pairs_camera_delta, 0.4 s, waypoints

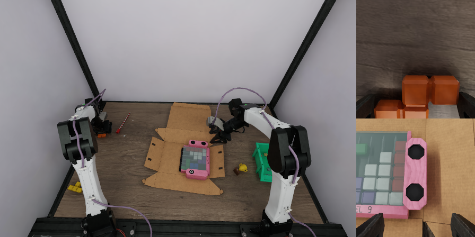R 170 93 872, -63 50 60, 8 -72 69, 55. L -422 85 989, -5 50 86, 99 -9 11, 67. Camera 804, 1 -68 -73

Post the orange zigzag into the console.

R: grip=+1 | L: position x=+2 y=-3 z=+1 rotation rx=+0.6 ry=+0.4 rz=+0.7 grip=+1
